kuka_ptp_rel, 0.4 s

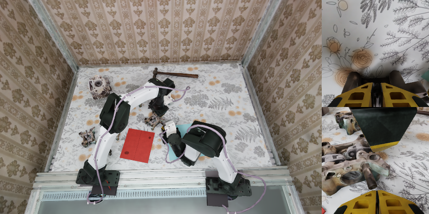R joints 59 122 27 74 29 10, 280 1 28, 83 45 -31, 48 -88 0, 0. L joints -36 132 109 -68 0 6, 351 40 44, -3 1 -100, -68 -73 1, 6. Camera -152 -30 946, 52 6 -85, 7 -100 -3

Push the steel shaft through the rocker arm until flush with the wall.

R: PTP_REL {A1 -0.24, A2 0.18, A3 1.74, A4 -1.28, A5 -0.16, A6 0.05}
L: PTP_REL {A1 -0.11, A2 -0.06, A3 -0.03, A4 0.00, A5 -0.24, A6 0.06}
L: GRIP(0.0)
